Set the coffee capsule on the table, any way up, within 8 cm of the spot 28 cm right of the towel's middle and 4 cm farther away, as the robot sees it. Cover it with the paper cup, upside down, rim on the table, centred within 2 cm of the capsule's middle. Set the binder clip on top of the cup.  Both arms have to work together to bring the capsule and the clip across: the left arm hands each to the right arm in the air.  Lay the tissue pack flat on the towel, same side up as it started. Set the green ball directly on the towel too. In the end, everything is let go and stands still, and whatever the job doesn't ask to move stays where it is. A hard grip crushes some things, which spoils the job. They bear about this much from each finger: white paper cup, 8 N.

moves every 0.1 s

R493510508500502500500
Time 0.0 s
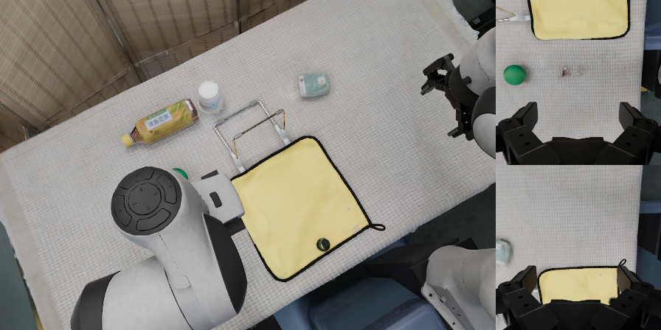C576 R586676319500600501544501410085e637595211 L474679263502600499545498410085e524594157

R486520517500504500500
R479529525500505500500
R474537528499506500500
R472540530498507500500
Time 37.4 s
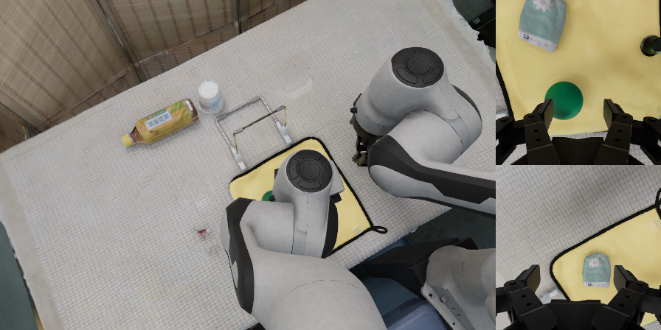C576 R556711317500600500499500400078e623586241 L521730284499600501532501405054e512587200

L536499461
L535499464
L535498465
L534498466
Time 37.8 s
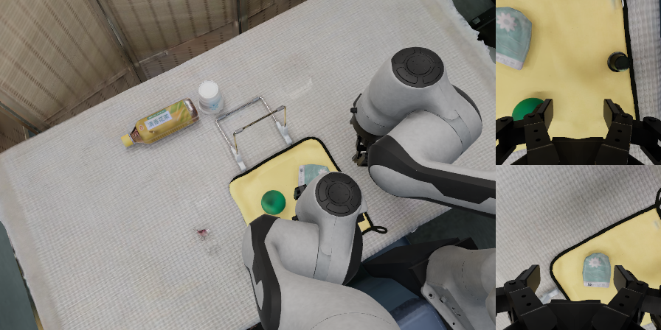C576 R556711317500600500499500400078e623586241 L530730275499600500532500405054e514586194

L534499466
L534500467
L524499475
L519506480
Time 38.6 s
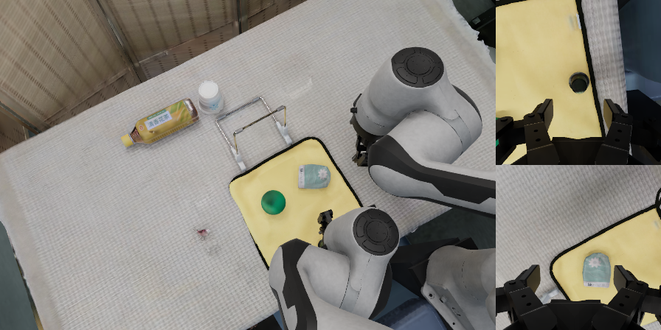C576 R556711317500600500499500400078e623586241 L543733262499600501532501405054e517586189

L507517496
L506518498
L505518498
L504517498
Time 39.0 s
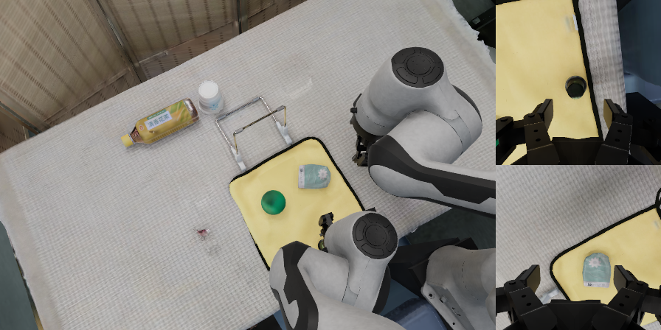C576 R556711317500600500499500400078e623586241 L544737261499600501533501405054e517586193

L503517499
L502516500
L502515501
L501512501
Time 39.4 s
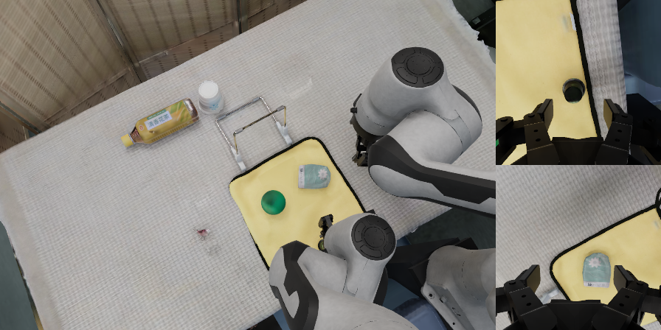C576 R556711317500600500499500400078e623586241 L544740261499600501533501405054e518587197

L501509501
L502506501
L502504502
L502504502
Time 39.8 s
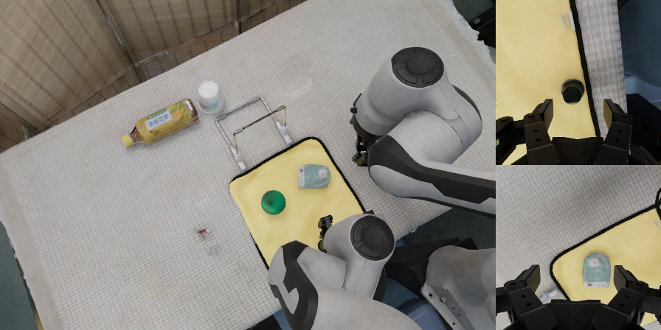C576 R556711317500600500499500400078e623586241 L544741260499600501533501405054e518587199

L502503502
L501503502
L502502502
L501501502
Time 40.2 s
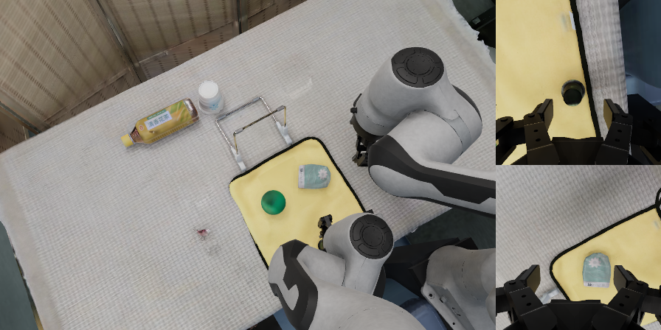C576 R556711317500600500499500400078e623586241 L544742261500600500533500406054e519587200

hold
hold
hold
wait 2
L500505502
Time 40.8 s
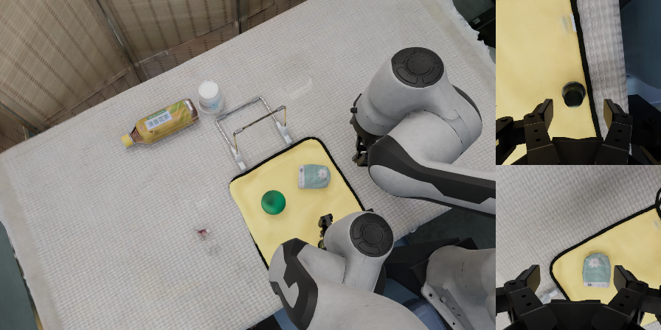C576 R556711317500600500499500400078e623586241 L545742261500600500533500405054e519587202

L500510504
L501514505
L502512504
L503513502
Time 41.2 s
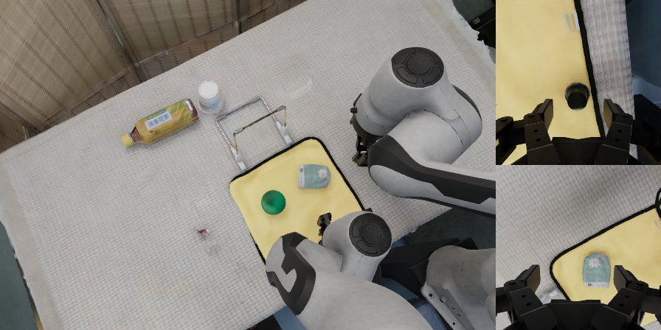C576 R556711317500600500499500400078e623586241 L544744262499600501532501405054e518588206

L503512501
L502512501
L501512501
L500512501
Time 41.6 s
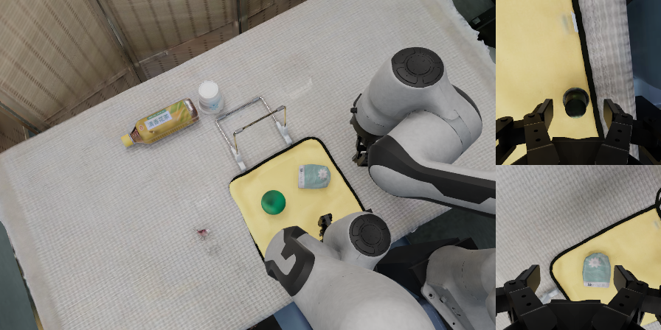C576 R556711317500600500499500400078e623586241 L545747262499600501532501405054e518589211

L499510501
L499507501
L500504501
L500502501
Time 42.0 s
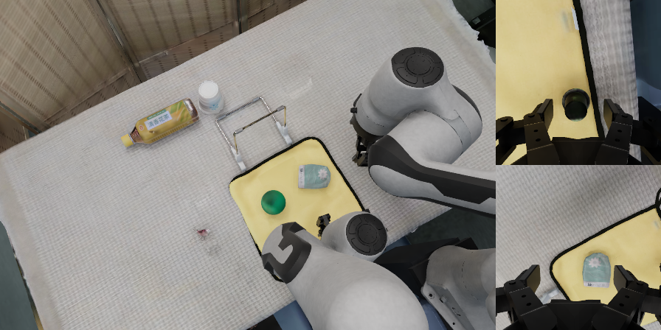C576 R556711317500600500499500400078e623586241 L545749262500600500532500405054e517590215

hold
L500501501500499500460
L500501501500499500460
L501501500499500500460
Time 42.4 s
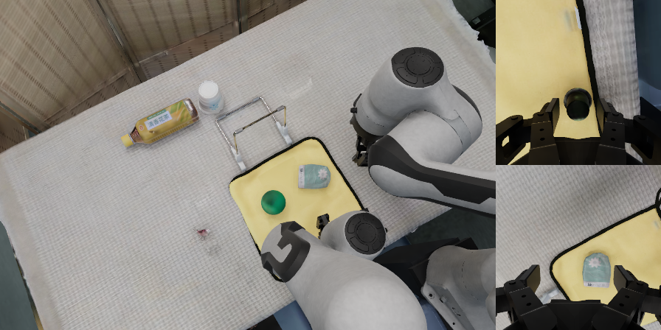C576 R556711317500600500499500400078e623586241 L545749262500600500533500406036e517590215

L502500500499500500460
L502500499500500500469
L501500499500500500473
L500500499500500500473
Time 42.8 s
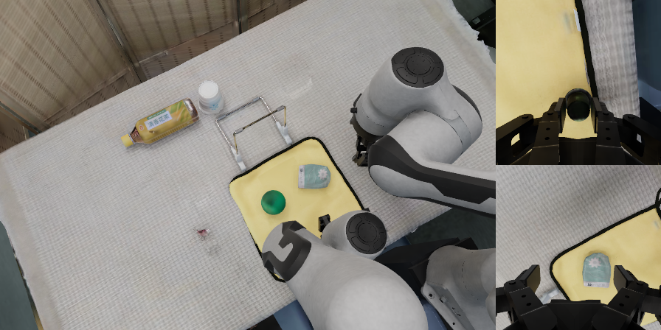C576 R556711317500600500499500400078e623586241 L545749262500600500533500405027e517591215

L500500499500500500473
hold
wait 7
R497499498496502506480 L499485500
R494499497493504512480 L499470500500500498490
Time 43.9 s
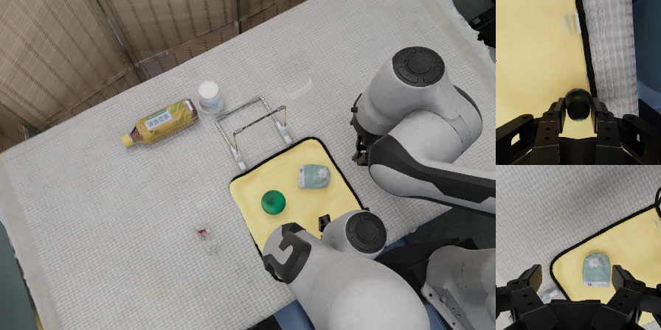C576 R556711317499600499497499400070e623586241 L546749262501600499535499406027e518590213

R491498495489505518483 L498456500503503495490
R489497495488505521492 L494444500507506493490
R488497495488505522500 L490438502510508490490
R487496495488504522500 L489437502511509489490
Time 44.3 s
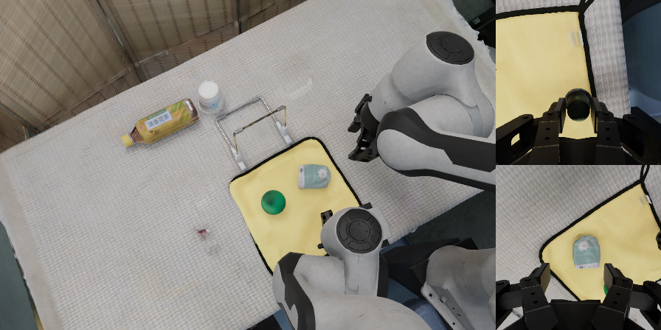C576 R554710315483598489491487401058e625586242 L547740264509600502534499406027e519587200

R487496494488504522500 L487445504513509486490
R487496494487504522500 L486455506514509483490
R487496494486504522500 L486465507515510480490
R486496495486504522500 L487473508516511479490
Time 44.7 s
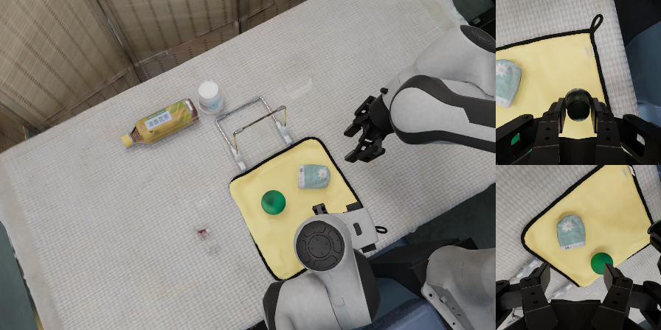C576 R551709313459588476489470405058e628586244 L542726268527595515529507405027e509586182

R486497497486504521500 L487477512517511478490
R486499498486504520500 L487479516518510479490e467504489
R486499500486503520500 L487479519519510479490e474504492
R485499502486503520500 L489477522520510478490
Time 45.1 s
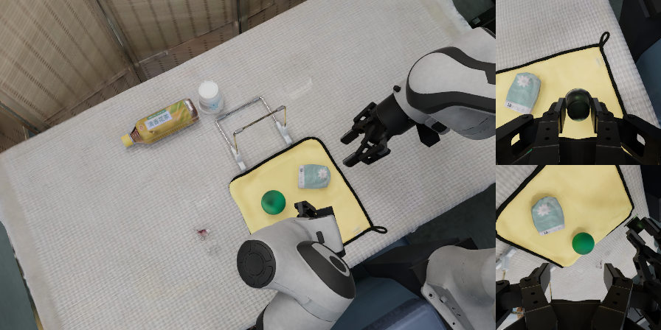C576 R549707309443576467492455411058e629586247 L537723271545586525525514404027e500587181

R485499505486503520500 L491474526522510477490
R485500507486504520500 L490473529523509477490
R485501508486504519500 L487473530523507478490
R485502509486504519500 L485475531523506478490
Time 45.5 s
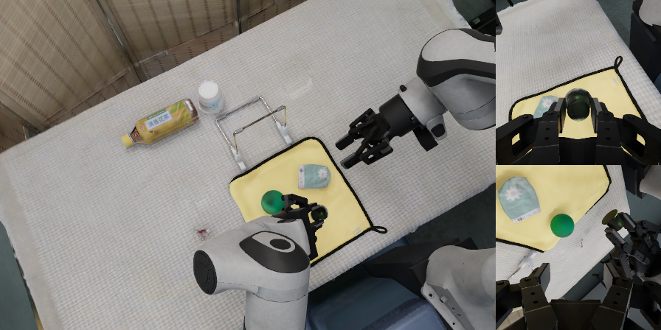C576 R546705307427554458499438421058e624587254 L534716278567565536524528407027e495588182

R486503509486503519500 L483477531523506479490
R487503510486503519500 L481480531523505480490
R488504511486503519500 L480483531523505481490
R489505512485503519500 L479485530523504482490
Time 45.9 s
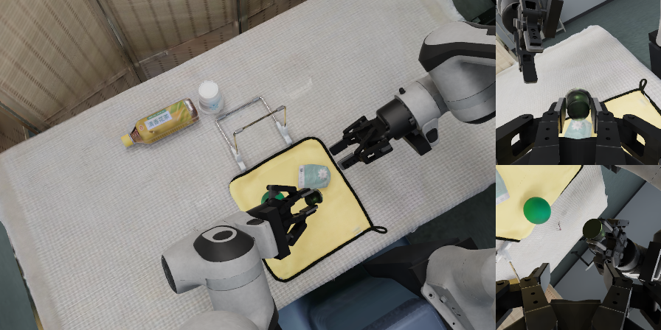C576 R543703305418532452510426433058e616589264 L530710285580539545529541413027e495588192

R487506511486503518500 L479487530522504482490
R485507510486503518500 L479489529522504483490
R476508505487503517500 L479491528522503483490
R469507500488502516500 L479493526521503484490
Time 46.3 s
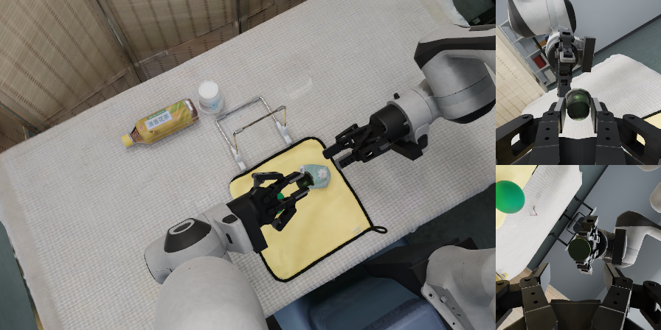C576 R540702304414512450520419445058e608592273 L525704292585516550536551422027e500589210

R472509500492502512500 L484499519516503488490
R473509500496501508500 L490503512510503493490
R475509501500502505500 L496503506506502496490e501515529
R476506502502502504500 L500498503505502497490
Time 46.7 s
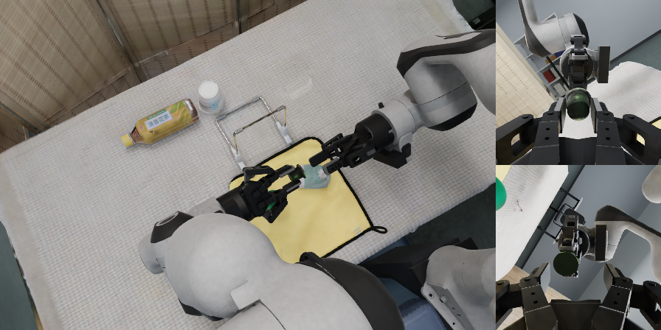C576 R533703300414501449527416453058e601596279 L521706296587504549539555426027e505596229

R477505501502502503500 L501492502505501497490
R479506501503502502500 L500490502505501497490
R483507503503502502500 L500492501504500498490
R485508504503503501500 L500496500
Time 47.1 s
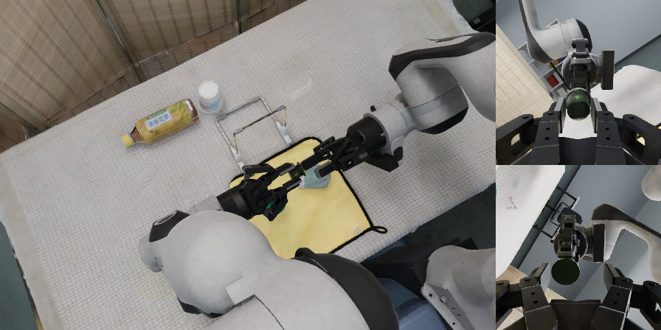C576 R529702298414499449529417453058e599597278 L521704297587500549540557428027e504597230

R486509504503503501500
R485509504503503500500
R484509502503503500500
R484510502503503500500
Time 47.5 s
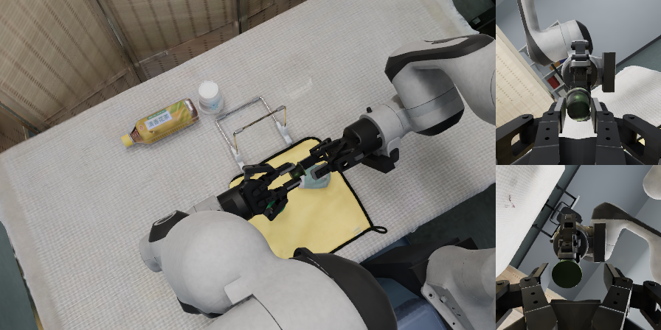C576 R526702297414499449529417453058e599597278 L521704297587500549541557429027e504597230

R486509503503503500500
R489509504503503500500
R492509506503503500500
R493509506503503500500
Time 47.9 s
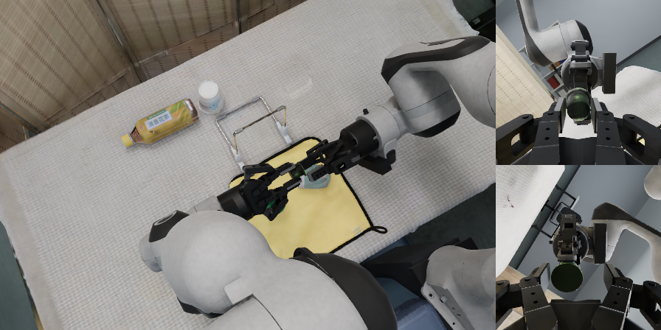C576 R525702297414499449529417453058e598597278 L521704297587500549541557429027e504597230

R493509507503503500500
R493509507503503500500
R494508505503503500500
R496506503
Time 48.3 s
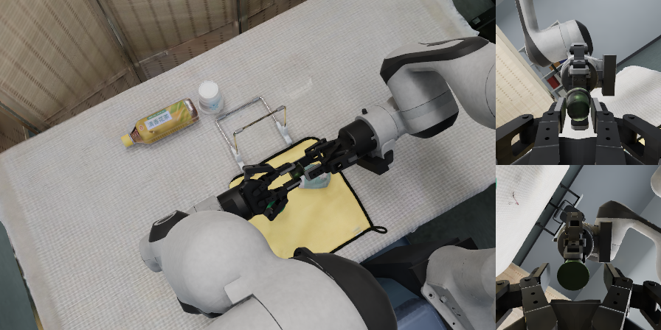C576 R524703298413500451528417451058e598597278 L521704297587500549541557429027e504597230

R498504502
R499502502
hold
hold
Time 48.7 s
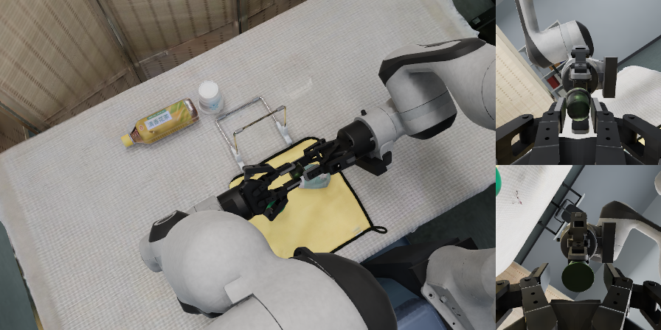C576 R523704298413500452528418450058e597597278 L521704297587500549541557429027e504597230

hold
hold
R501499500499499500460
R501500500499499500460
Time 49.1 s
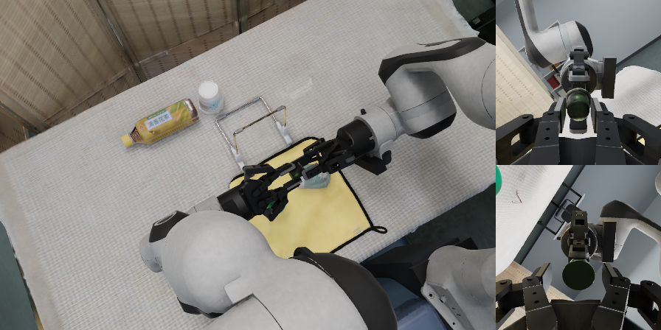C576 R523704298413500451528418449054e597597278 L521704297587500549541557429027e504597230

R501500500499499500460
R501499499499499500460
R501499499499499500464
R501500500500500500470 L502498500
